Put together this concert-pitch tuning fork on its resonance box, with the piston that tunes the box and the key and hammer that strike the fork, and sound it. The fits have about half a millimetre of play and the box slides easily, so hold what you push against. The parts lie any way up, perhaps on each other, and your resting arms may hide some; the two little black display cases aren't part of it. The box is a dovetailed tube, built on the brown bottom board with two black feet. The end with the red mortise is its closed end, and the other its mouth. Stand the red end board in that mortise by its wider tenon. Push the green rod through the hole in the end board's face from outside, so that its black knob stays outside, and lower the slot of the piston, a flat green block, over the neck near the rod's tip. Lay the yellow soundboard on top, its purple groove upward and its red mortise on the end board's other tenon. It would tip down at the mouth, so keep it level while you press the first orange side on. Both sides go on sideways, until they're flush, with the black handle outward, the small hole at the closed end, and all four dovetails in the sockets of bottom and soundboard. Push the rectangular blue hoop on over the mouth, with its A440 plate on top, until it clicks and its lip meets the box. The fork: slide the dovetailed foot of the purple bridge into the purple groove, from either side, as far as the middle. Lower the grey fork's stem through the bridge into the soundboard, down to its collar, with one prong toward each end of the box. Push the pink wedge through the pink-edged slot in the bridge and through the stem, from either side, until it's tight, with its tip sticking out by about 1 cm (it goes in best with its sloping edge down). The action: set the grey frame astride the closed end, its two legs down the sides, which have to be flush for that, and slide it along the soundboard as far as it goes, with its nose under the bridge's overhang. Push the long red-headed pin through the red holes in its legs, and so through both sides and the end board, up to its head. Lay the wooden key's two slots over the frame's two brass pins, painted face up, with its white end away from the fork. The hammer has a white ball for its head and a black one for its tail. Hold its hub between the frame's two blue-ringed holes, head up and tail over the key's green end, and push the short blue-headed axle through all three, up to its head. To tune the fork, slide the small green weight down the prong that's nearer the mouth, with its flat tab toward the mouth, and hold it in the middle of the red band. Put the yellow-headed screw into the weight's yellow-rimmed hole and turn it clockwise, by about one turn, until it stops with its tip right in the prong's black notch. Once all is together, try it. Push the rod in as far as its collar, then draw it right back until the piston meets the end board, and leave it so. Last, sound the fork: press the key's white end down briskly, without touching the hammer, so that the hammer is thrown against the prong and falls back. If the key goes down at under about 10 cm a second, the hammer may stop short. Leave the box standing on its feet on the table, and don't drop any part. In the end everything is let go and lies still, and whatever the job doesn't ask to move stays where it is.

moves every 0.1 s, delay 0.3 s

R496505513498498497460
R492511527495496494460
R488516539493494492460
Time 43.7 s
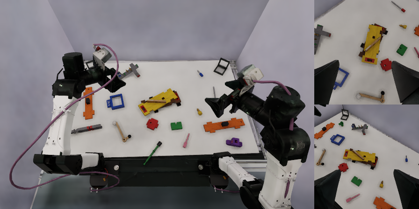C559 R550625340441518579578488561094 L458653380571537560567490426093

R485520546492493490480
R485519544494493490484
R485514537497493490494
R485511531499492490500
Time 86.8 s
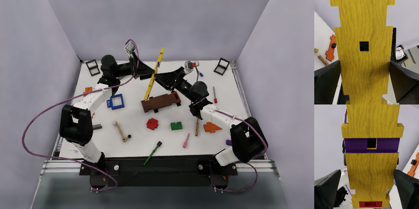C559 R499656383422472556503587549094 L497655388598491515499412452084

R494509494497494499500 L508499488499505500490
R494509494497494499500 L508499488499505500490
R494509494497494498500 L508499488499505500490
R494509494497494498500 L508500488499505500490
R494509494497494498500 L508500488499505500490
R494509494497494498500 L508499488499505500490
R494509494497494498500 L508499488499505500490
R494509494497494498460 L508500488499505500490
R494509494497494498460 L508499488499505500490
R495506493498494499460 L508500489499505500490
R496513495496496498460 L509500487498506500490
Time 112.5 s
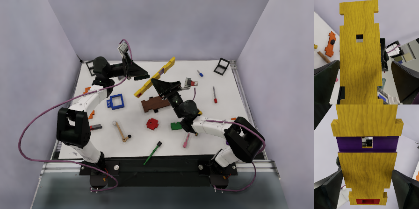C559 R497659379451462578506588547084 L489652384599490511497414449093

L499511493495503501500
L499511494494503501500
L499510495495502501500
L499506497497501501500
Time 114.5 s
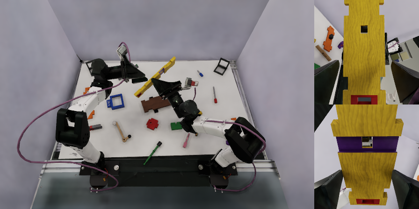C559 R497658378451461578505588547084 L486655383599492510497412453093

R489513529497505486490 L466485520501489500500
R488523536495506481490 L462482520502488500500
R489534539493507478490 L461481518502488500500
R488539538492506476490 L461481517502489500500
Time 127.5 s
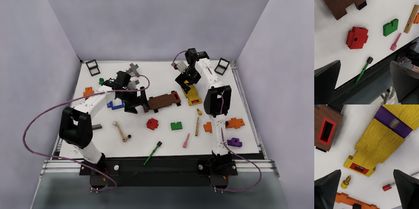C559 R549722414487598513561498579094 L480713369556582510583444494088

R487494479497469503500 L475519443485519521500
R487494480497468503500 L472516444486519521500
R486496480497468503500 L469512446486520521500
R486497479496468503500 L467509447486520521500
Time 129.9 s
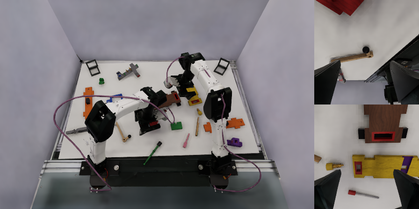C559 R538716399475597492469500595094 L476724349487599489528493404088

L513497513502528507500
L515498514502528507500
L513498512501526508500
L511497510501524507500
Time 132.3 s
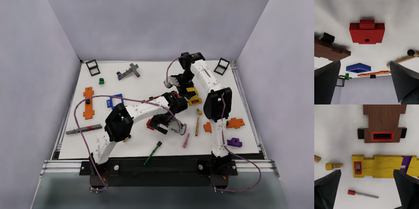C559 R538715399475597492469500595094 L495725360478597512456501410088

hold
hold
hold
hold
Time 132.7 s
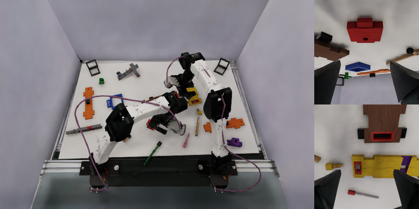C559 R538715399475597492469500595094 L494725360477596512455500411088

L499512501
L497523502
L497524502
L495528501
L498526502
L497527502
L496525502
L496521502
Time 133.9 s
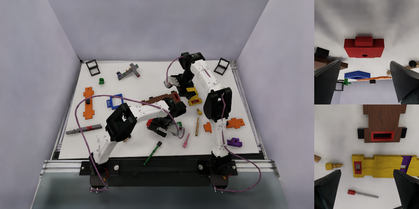C559 R538715399475597492469500595094 L494735360478597513455501411088

L493517502
L492517502
L492514502
L492512502
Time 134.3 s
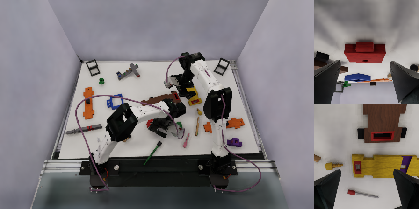C559 R538715399475597492469500595094 L494737360478597513455502411088

L493510502
L493509502
L492509502
L492509501
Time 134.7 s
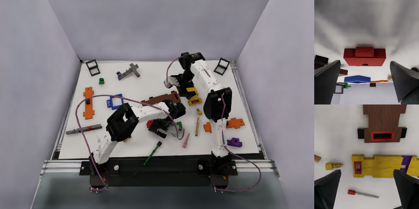C559 R538715399475597492469500595094 L494739360479597513455502411088

L492508502
L495505502
L498502502
hold
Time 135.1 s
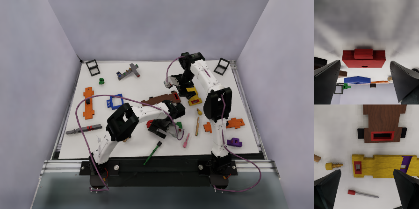C559 R538715399475597492469500595094 L493740360478597513455501411088

hold
hold
hold
L500499499500500500460
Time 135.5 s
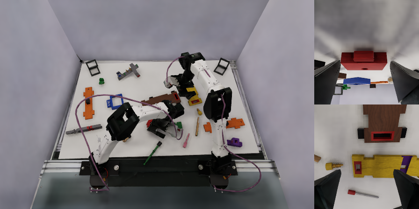C559 R538715399475597492469500595094 L492741361477597512455501410088

L500499499500500500460
L500499499500500500460
L500499499500500500460
L500499499500500500460
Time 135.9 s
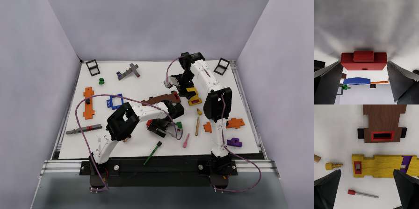C559 R538715399475597492469500595094 L492741361477597512455501410070

L500499500500500500460
L500490499
L500482499
L500473499
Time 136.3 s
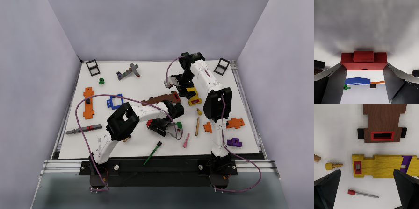C559 R538715399475597492469500595094 L492741361477597512455501410063

L501465500
L504467502
L505472503502500497490
L504477502502500497490
L504480502502500496490
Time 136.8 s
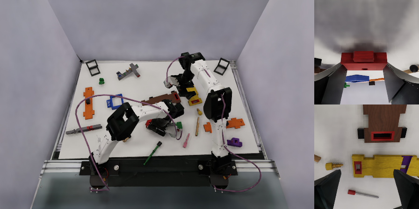C559 R538715399475597492469500595094 L491739360474596510455498410063

L505480503502500496490
L506482503502500496490
L505487503502500497490
L502495501
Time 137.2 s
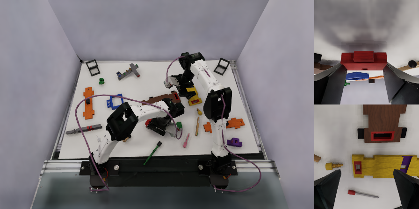C559 R538715399475597492469500595094 L491737360474596510455497411063

L499502499
L499504499
L499504499
L499504499
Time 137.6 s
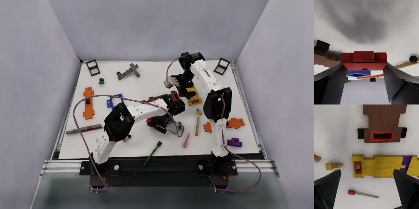C559 R538715399475597492469500595094 L493732361478597513455501410063

L499504499
L499504499
L499504499
L499504499
L499504499
L499504499
L500501500505495499490
L500499501512490497490
L501496502517486495490
L504490503522483492490
L508484504524482489490
L510481505526481487490
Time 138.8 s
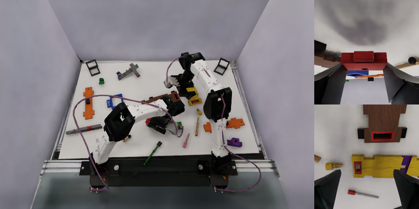C559 R538715399475597492469500595094 L490734360475596515461504408063

L509482506525480486490
L508484506525480485490
L508484505524480484490
L508484505525480483490
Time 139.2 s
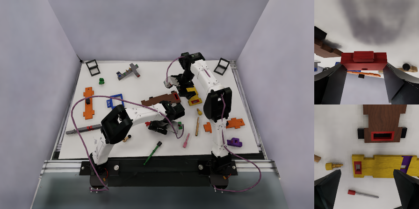C559 R538715399475597492469500595094 L491732360478593528473522406063

R486506501 L509483505524481483490
R473512503 L509484505522482483490
R467514504 L509485505519485484490
R459517503 L509485505518486484490
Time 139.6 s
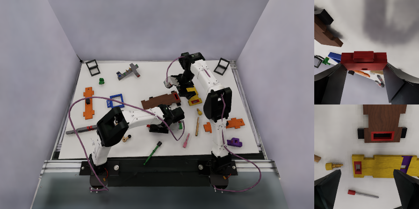C559 R538715399475597492469500595094 L491729359481588543494543410063

R458516502 L509485505519486484490
R463513503 L509485505518487484490
R462514502 L509485504518487483490
R460516500 L509484504518487482490
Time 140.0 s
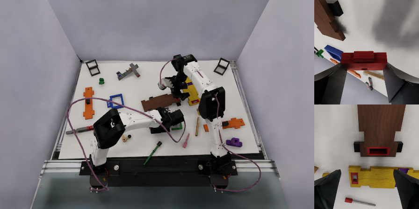C559 R529720400476597490468501595094 L491728359484584551507553415063

R464514500 L508484505517488483490
R461515498 L509483505518487481490
R461515496 L510483505519486480490
R470511498 L509484505516488482490
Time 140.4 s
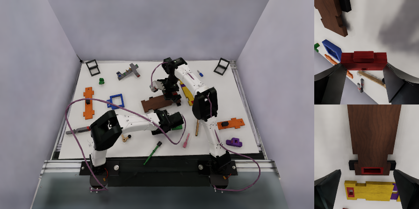C559 R516726400476597490468501595094 L491726359487579560523561424063

R481506500 L510483504517487481490
R491501502 L510482504518486479490
R497498505 L508481504520484476490
R497497505 L509480503521484474490
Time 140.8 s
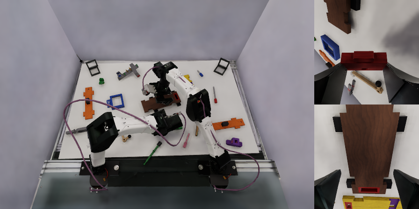C559 R507730398476597490468502595094 L492725358490574566536565433063

R498498505 L509479504521484472490
R498498504 L510478504521484471490
R498499503 L510478504520484471490
R499500502 L510477504520484470490
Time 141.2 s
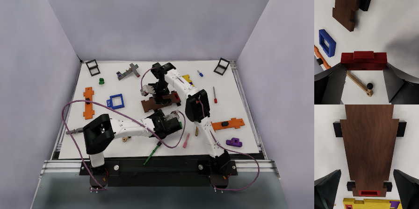C559 R506731398476597491468501595094 L492723358493567574552566446063

L509477504520484470490
L508477504520485470490
L508476503520485469490
L507476503519485469490
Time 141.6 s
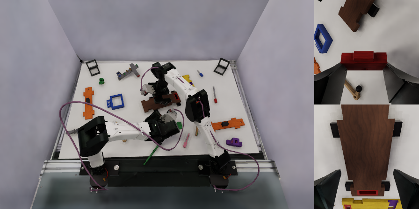C559 R505730399476597492469500595094 L492720357496557582573557463063

L507475503519486468490
L506475503519486468490
L505475503518487468490
L505475503517487469490
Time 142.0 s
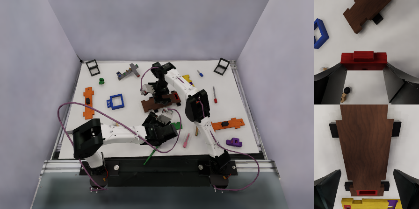C559 R505730399475597493469499595094 L492718356498548587586546477063

L505477503515489473490
L504477503514490474490
L503478502514490474490
L502479501513491477490
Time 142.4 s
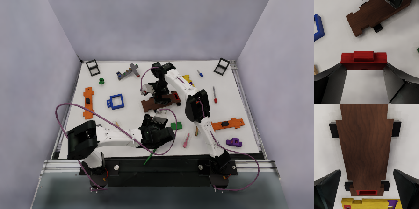C559 R505730399475597493469499595094 L492715355499539592596527489063

L504480502511493481490
L504483502509495486490
L503486503507496490490
L502487502506496492490
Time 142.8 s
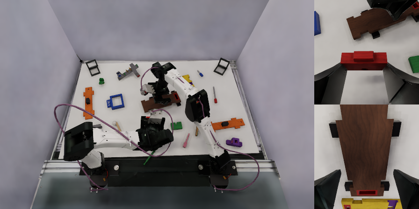C559 R505730399475597493469499595094 L492712355500532595600509497063

L502488502505497493490
L502488502505497494490
L502489502505498495490
L502491502504498496490
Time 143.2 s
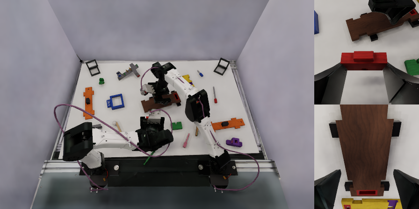C559 R505730399475597493469499595094 L492711355499530595600506499063

L502495501502499497490
hold
hold
hold
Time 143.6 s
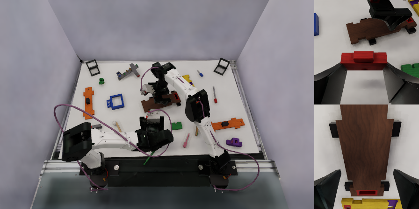C559 R505730399475597493469499595094 L493709356499526597600501501063

hold
R500503499
R500506498
R499509498
R499508499500500500500
R497502502
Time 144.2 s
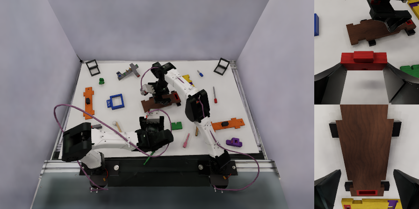C559 R505731399476597492469500595094 L493708356498525597600500502063

R497498502
R497497502
R498497501
R498497501
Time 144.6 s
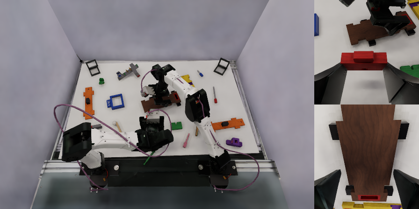C559 R506734398477597491469502595094 L493708356498525597600500502063

R498497501
R498497501
R498497500
R499497500
R499497499
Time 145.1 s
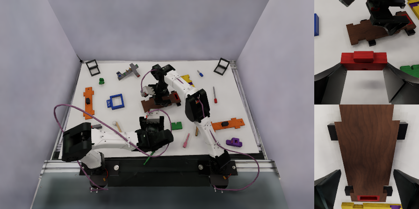C559 R506734398476597491469501595094 L493708356498525597600500502063

R499497499
R499496499
R499496500
R499496500
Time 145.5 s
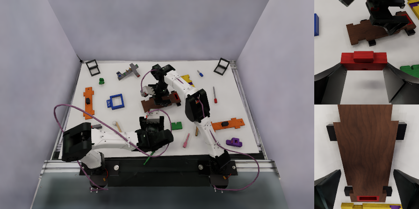C559 R506735398476597491469501595094 L493708356498525597600500502063

R499496500
R500496500
R499500500
R499504500
R498509499
R498513500
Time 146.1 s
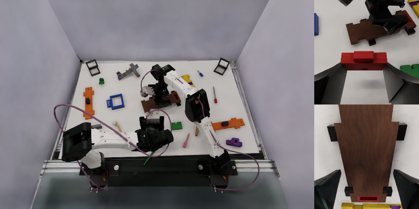C559 R505734398476597491469501595094 L493708356499526597600500501063

R497513500
R497512501
R497510502
R497510502
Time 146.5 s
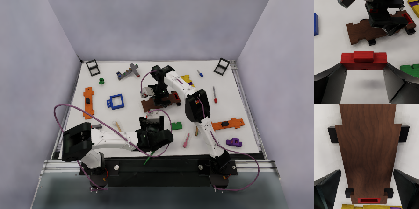C559 R505736398476597491469501595094 L493708356499526597600500501063

R497510502
R498511501
R499509500
R500507501
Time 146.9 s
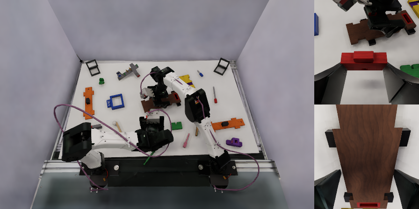C559 R504738398476597492469500595094 L493708356499526597600500501063

R500506501
R500506500
R501506500
R501505500
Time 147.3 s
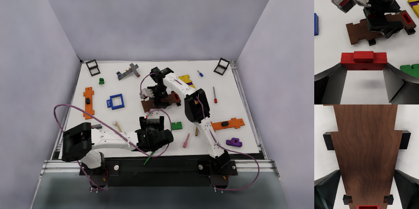C559 R504739398476597492469500595094 L493708356499526597600500501063

R501504500
R501504500
R501504500
R501504500
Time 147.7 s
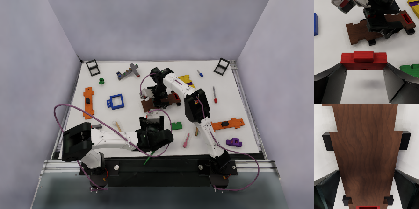C559 R504739398476597492469500595094 L493708356499526597600500501063

R501504499
R501504499
R501504499
R500502500
R500502500
R500502500
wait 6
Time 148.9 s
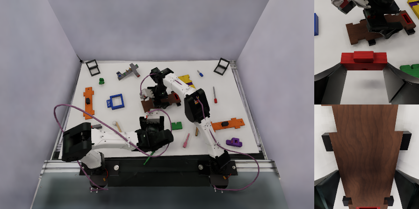C559 R504740398476597492469500595094 L493708356499526597600500501063

hold
R500498501
R500498501
R500498501501500501460
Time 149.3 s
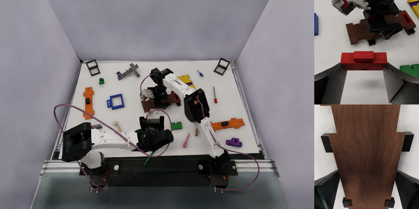C559 R504740398476597492469501595094 L493708356499526597600500501063

R500498500501500500460
R500499500500500500460
R500499500500500500460
R500498500500500500460
R500490500
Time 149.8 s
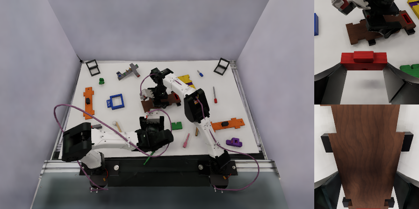C559 R504740398476597492469501595084 L493708356499526597600500501063

R500481500
R500472500
R500464500
R501466500
R501470499
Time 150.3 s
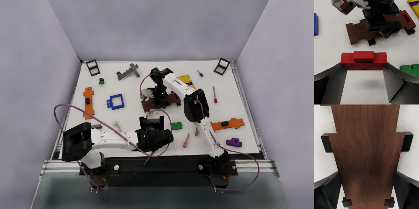C559 R504740398477597491469502595084 L493708356499526597600500501063

R502479498
R502481498
R501481500502500502490
R500481501503500502490
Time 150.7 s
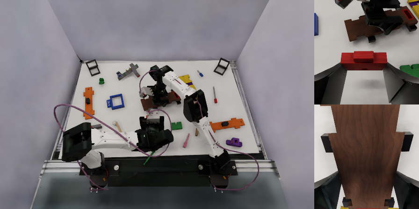C559 R504736398477597490469502595084 L493708356499526597600500501063

R499481502503500502490
R499482502503500502490
R499482502503500503490
R498484503503500503490
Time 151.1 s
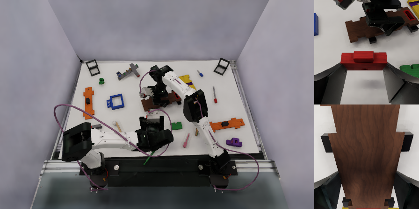C559 R504736397478597489469504595084 L493708356499526597600500501063

R498486502503500502490
R498490501
R499495501
hold
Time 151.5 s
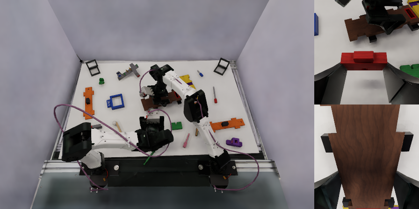C559 R504733397477597491469502595084 L493708356499526597600500501063

R500503501
R500503501
R500503501
R500503501
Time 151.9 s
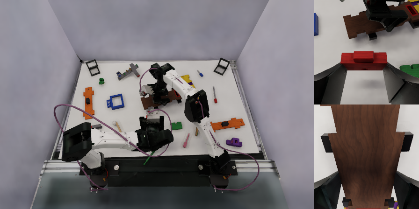C559 R504731398476597492469500595084 L493708356499526597600500501063

R500503501
R500503501
R500503500
R499503500
R499503500
R501502499499508498490
R502502497499516497490
R502501496499523495490
R502501494499527494490
R501500492499528494490
R500499491499529495490
R500498491500529495490
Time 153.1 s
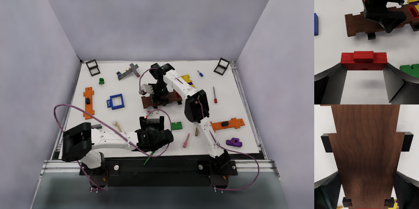C559 R505731397478597493482503598084 L493708356499526597600500501063

R500495492500530495490
R499494492501530496490
R499494492501531496490
R499494492502531496490
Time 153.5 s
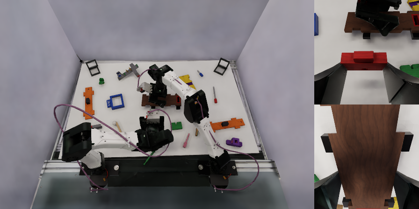C559 R505732396481598497507505600084 L493708356499526597600500501063

R498494493502531496490
R498496492502531496490
R498497493502531497490
R497497493502531497490
